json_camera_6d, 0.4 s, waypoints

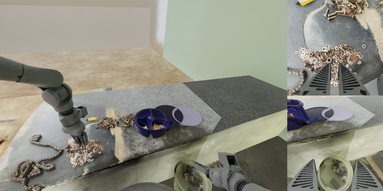R 323 353 604, 0 21 98, 100 0 0, 119. L -344 271 656, 0 83 55, 98 11 -18, 24. Base. Camera 637, 0 -84 -55
{"right": {"position": [0.323, 0.353, 0.604], "rotation": [-0.001, -0.978, 0.207, 1.000, -0.001, 0.004], "gripper": 0.119}, "left": {"position": [-0.344, 0.271, 0.656], "rotation": [0.209, -0.539, 0.816, 0.978, 0.111, -0.177], "gripper": 0.024}, "base": [0.000, 0.000, 0.000]}

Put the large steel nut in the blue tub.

{"right": {"position": [0.323, 0.353, 0.604], "rotation": [-0.002, -0.978, 0.208, 1.000, -0.002, 0.003], "gripper": 0.119}, "left": {"position": [-0.345, 0.298, 0.673], "rotation": [0.208, -0.538, 0.817, 0.978, 0.111, -0.176], "gripper": 0.024}, "base": [0.000, 0.000, 0.000]}
